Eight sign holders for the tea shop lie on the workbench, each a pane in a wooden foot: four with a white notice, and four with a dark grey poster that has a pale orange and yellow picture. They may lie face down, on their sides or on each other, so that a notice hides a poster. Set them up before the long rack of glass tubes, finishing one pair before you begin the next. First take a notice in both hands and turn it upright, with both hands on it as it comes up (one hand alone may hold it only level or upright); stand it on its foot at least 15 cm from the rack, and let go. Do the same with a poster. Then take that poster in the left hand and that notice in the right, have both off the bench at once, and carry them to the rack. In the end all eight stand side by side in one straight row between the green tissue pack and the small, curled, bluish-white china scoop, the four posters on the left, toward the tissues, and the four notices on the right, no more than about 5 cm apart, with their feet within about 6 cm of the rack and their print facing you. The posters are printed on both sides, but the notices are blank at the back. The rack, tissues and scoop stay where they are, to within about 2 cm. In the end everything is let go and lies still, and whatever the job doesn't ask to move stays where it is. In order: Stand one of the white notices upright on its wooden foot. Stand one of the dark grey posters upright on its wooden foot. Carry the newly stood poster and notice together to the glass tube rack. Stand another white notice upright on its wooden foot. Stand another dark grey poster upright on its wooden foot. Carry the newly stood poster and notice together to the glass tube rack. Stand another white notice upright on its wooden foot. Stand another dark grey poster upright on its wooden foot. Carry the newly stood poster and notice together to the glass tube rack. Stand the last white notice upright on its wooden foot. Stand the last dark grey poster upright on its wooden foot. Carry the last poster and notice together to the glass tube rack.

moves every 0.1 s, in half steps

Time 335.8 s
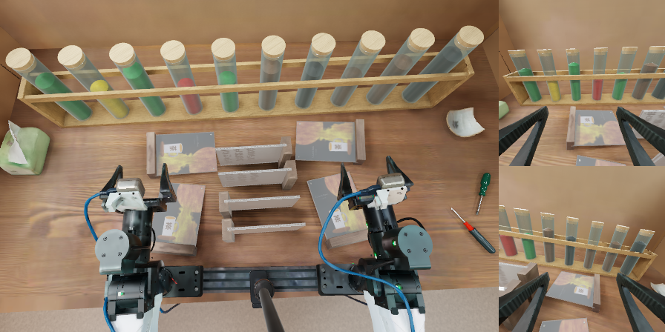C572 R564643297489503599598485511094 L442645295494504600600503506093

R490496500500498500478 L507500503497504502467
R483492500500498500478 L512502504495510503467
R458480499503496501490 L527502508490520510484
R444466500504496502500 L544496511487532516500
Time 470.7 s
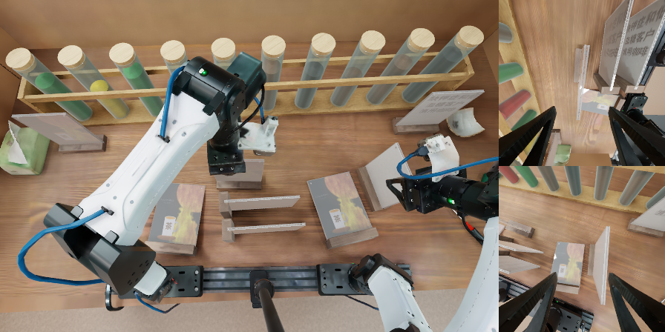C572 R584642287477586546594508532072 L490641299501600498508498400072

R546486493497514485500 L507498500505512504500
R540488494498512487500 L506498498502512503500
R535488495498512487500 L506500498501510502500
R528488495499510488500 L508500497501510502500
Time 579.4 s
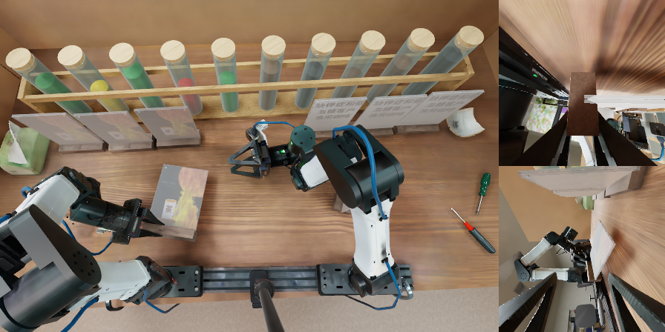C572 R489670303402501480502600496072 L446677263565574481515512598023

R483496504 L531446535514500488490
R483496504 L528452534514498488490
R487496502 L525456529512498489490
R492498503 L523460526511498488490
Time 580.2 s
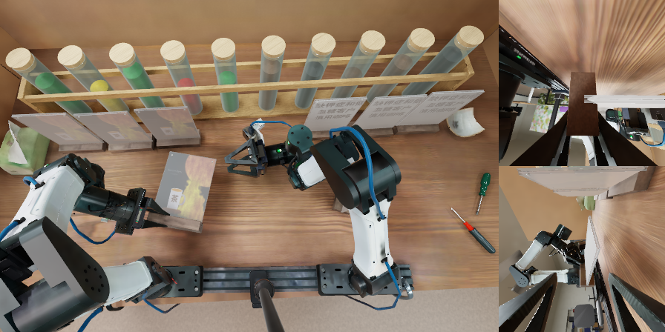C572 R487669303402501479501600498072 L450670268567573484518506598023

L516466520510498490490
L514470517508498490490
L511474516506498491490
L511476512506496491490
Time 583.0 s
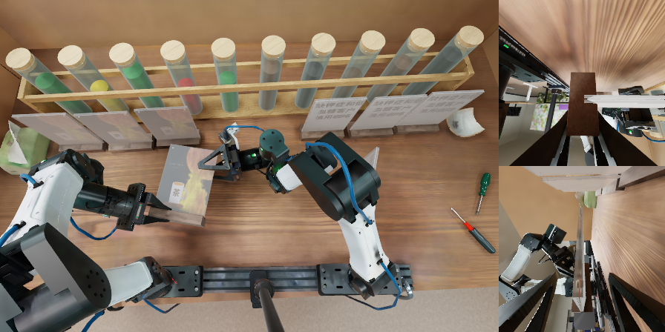C572 R470669299402501478502600498072 L452666271570570487517501599023

R483496504
R486496505
R491496504
R495496506501502502460
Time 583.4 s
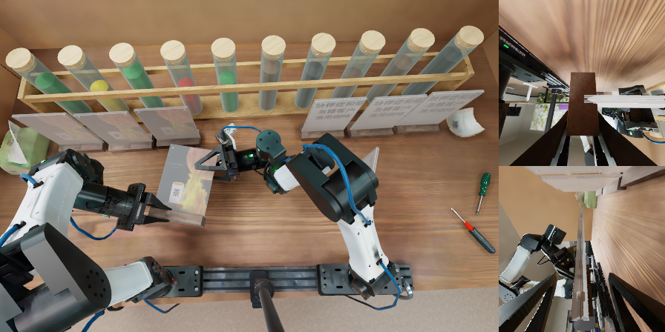C572 R469669299402501478502600498062 L452666271570570487517501599023

R497496507501502502460
R497498507501502502460
R497496507501500502467
R498496504501500502479
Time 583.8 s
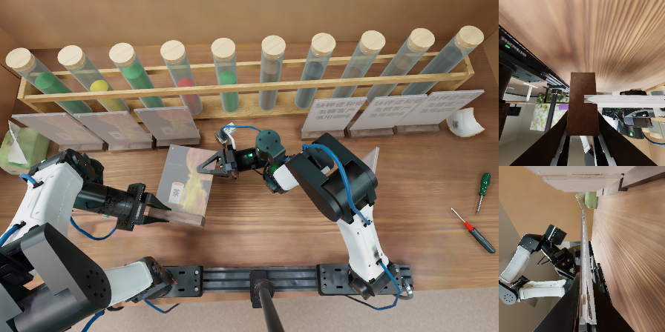C572 R468669299402501479501600499006 L452666271569571487517502599023

R501498504498502501494
R501500504498502501494
R499500503500500500494
hold
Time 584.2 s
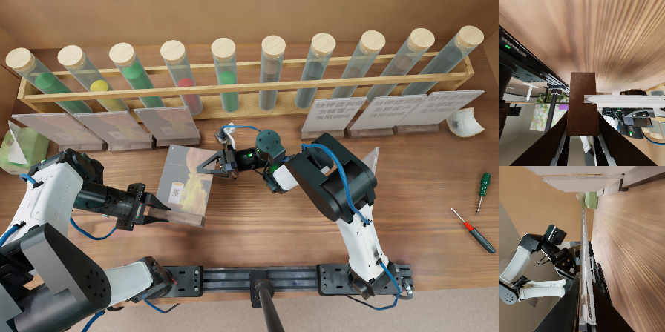C572 R468669299402501479501600498006 L452666271569571487517502599023

hold
hold
hold
hold
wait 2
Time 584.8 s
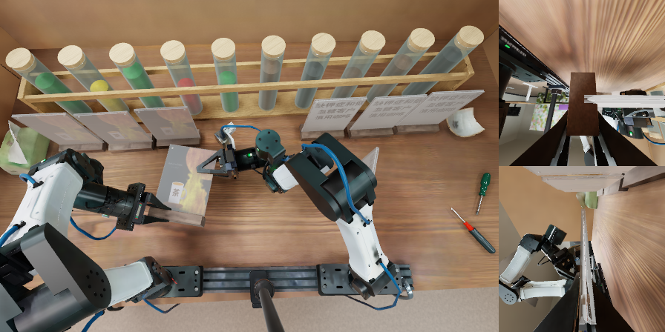C572 R468668300402501478501600498006 L452666271569571487517502599023

R504490502504502499495 L504498499506500498490
R507484503510500500494 L507496500512500499490
R512460504524500500495 L516488501525498497490
R519438504539498500495 L524482503539496497490
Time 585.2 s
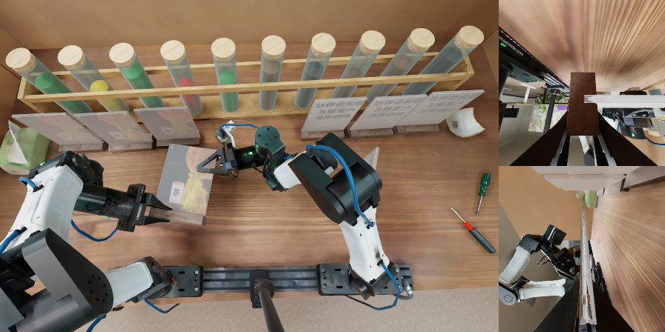C572 R469666300403503477503600502006 L453665271570571491515497599023

R524422503552498501494 L531476506549496498490
R526416502557498502494 L531476510554498497490
R526414502558498504494 L532476515555500496490
R523412506562498506494 L530476518558500496490
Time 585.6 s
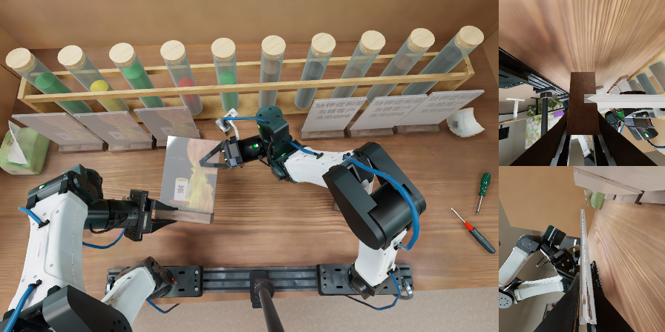C572 R473655300404511475505597525006 L458661271571570510511474596023

R522410504565498506494 L530474523559500498490
R523408501565496506494 L531472525561500497490
R523408499565496506494 L533470526559500498490
R525410497564496505494 L534470528558500496490
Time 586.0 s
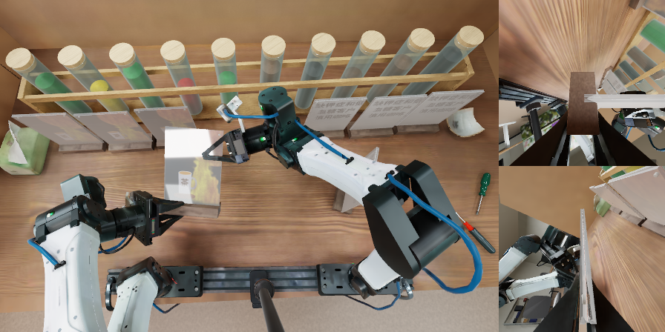C572 R476643301405519476504585552006 L463657274571563532508448585023

R525410495561496504494 L534468528555500496490
R525412495561496504494 L534466528555498496490
R523414491558494504494 L534464528553498495490
R522416490556494503494 L533462526550498495490
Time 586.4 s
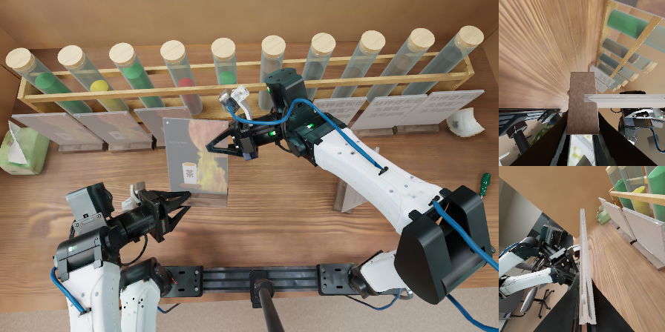C572 R480631301405526481503566575006 L468653279570550552506424565023

R524418489554494502494 L533462526547498494490
R524420486554494502494 L534462528547498494490
R525422483554494502494 L534460528547498497490
R525424483553494503494 L532458529547496497490
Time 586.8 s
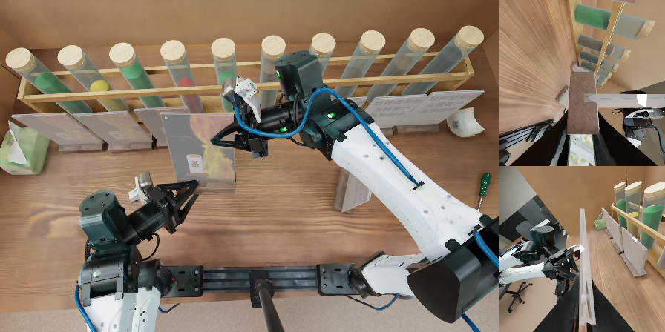C572 R484620300406533486502543590006 L473647285569532565502409542023

R524428481553492503494 L529456531548496499490
R522428480553492503494 L528454534549496498490
R521432478553492503494 L527452532548494499490
R521434478550490502494 L526452531546494500490
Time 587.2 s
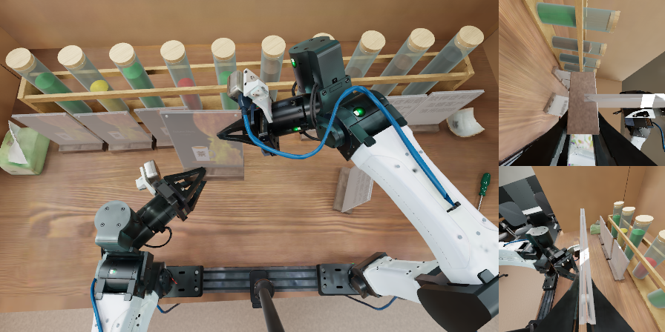C572 R489610299407537493500518598006 L478640290568513572500402517023

R515448480540492502494 L519462524537496501490
R509462484531492503494 L512472518528496502490
R504478485519492504494 L506486508517498503490
R503484486512494504494 L503490505512498504490
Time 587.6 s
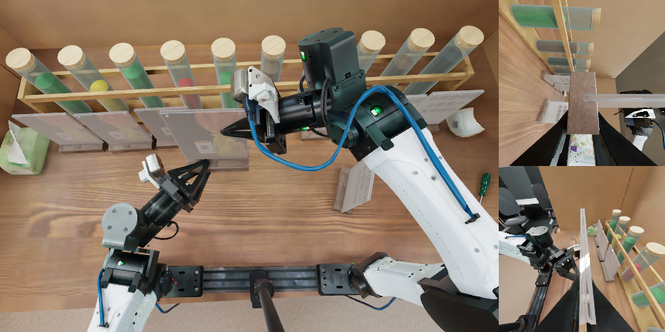C572 R490605298408538496499507600006 L480636293567504574499400506023

R500486486511494505494 L501492502509498503530
R500486486511494505494 L501492502509498503530
R500486486509494503494 L501492502508498502523
R498482479506492505494 L496492505506496498500
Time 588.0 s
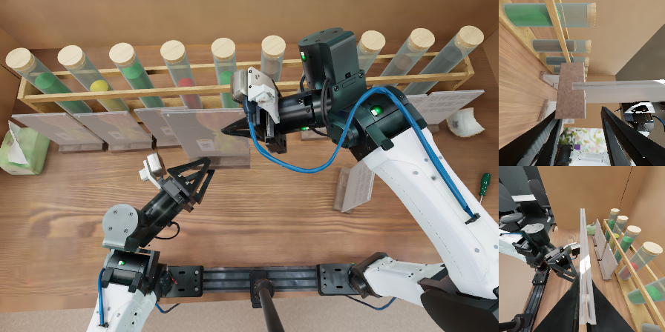C572 R490606299408540498500504600006 L481635293569502573501400501051

R498482479505492507494 L493500505
R499480481503494508494 L493506505
R501482484503494508494 L493508505496496498500
R501486484502496506494 L495506503
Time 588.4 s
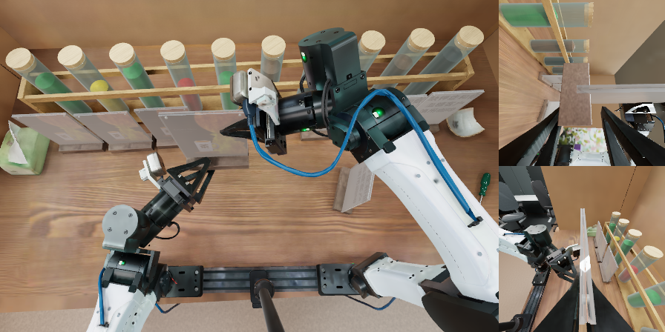C572 R490604297408538497497502600006 L481635292569501573501400501051

R500494490 L495504503
R499502496 L495504503
R500506500 L497502502
R499506503
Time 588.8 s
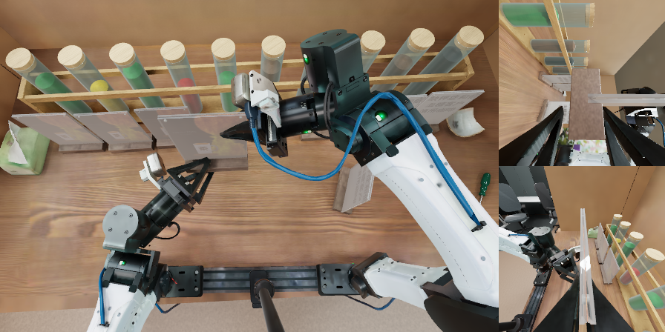C572 R490604296407537496496501600006 L481635293568501573501400501051

hold
hold
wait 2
L493500493
L484500484
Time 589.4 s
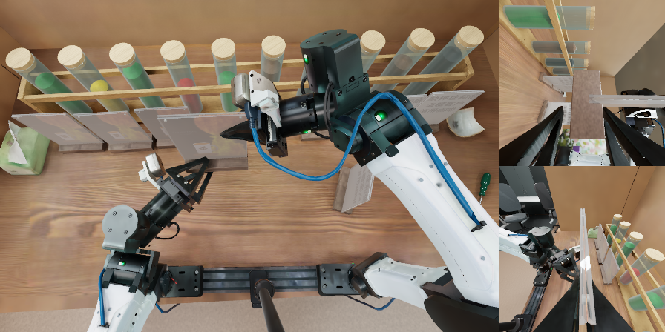C572 R490604296407537496496501600006 L479636293567502574500400502051

L468498461
L459496443
L478490450506510501500
R498514501 L506490462497516507521
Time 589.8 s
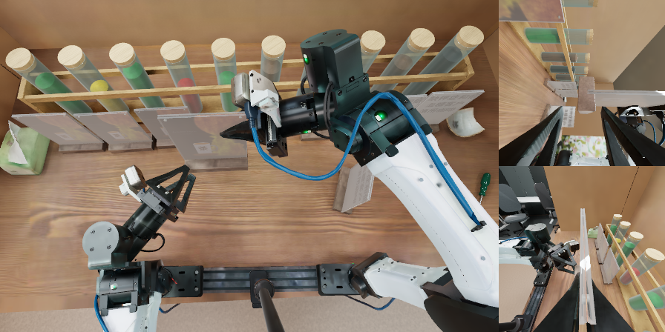C572 R490604296407537496496501600006 L471637288562504579499400506057

R498526501499504498494 L519496475483516514521
R497554499499510498494 L514476481490512517510
R497570499499516498495 L509460489501508519500
R501570497498518497495 L509468492504508517500
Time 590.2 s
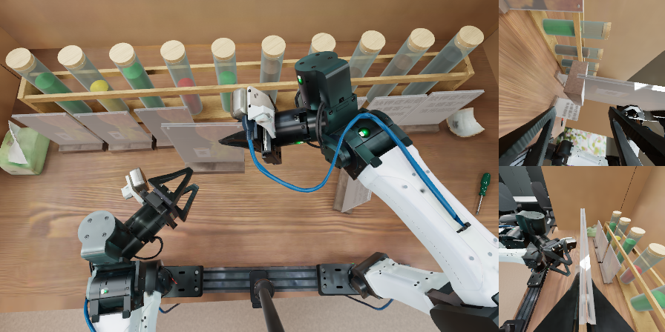C572 R489614296407536499499500600006 L472639286564518575505402519072

R501574497494524495494 L508474494501506516500
R498576497497528495494 L505476497499504516500
R498580497497530495495 L503476498499502516500
R501554502495524496494 L502476499503502512500
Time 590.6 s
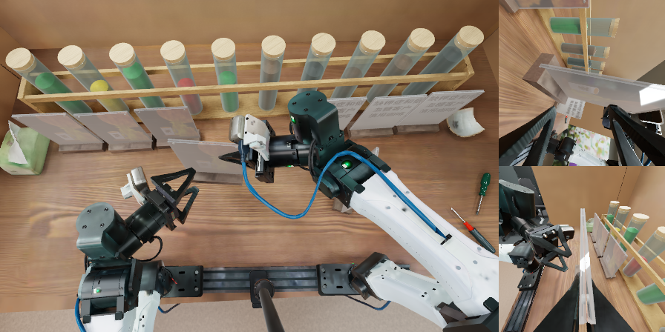C572 R488627294407537507508501600006 L472639285564526573510404525072

R502556503494528495494 L502476499503502512500
R500560500501534497494 L503478498499502513500
R498572494501538497494 L504476499497502514500
R504556502497532495494 L503476501502502511500
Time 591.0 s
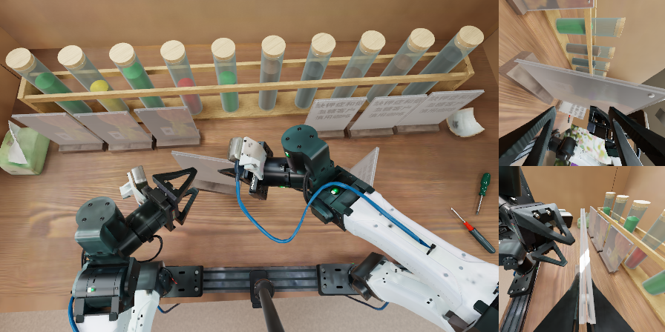C572 R486638290409537517519502598006 L473639285562532571514406531072

R506558508495536493494 L500476500502502511500
R501556509501540497495 L502480499498502511500
R499570498502544496495 L502476499496502512500
R506554508499536496495 L503476501501502512500
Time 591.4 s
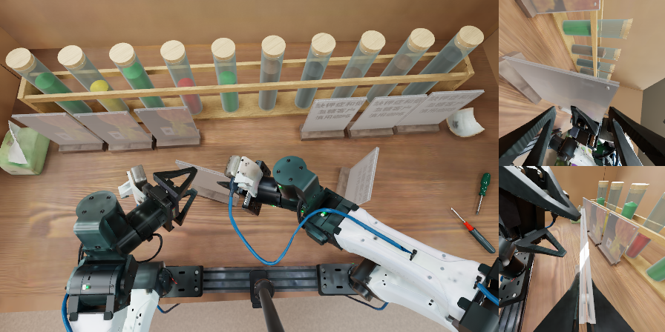C572 R485648286412538528530502595006 L472639285561539569517408536072

R508558512498538494494 L501476502499502513500
R503562515501542497494 L502480499493502515500
R503556515501536494495 L503478501498502511500
R512564518496530491495 L501476502499502513500
